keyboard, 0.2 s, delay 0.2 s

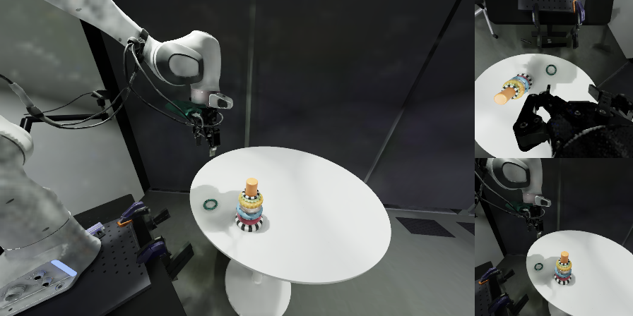R -124 243 514, -13 99 2, -67 -10 74, 88. Camera 488, 0 47 88, 100 0 0

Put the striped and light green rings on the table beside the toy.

> d20 f2 s13 l1
